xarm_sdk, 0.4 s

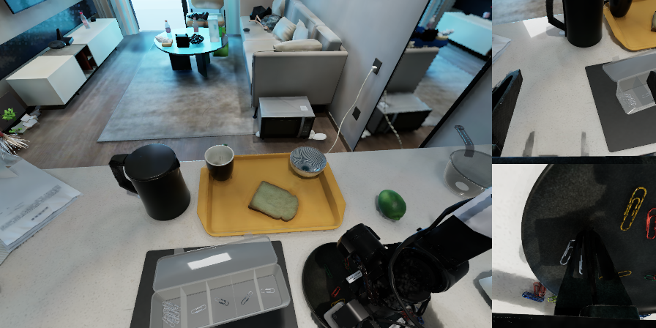R 254 -205 28, -3 -1 -100, 90 44 -4, 0. L 148 322 285, 96 -7 -26, -10 -99 -8, 101. Camera 170 37 573, 68 -1 -74, 0 -100 0
right.set_servo_cartesian([254.0, -204.6, 28.4, -177.9, -0.3, 116.1])
right.set_gripper_position(0)
left.set_servo_cartesian([148.0, 321.9, 284.6, -164.0, -74.0, -21.0])
left.set_gripper_position(850)

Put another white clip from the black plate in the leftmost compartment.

right.set_servo_cartesian([258.1, -214.0, 20.1, -177.5, -0.2, 116.7])
left.set_servo_cartesian([147.9, 321.6, 281.6, -164.1, -74.1, -21.1])
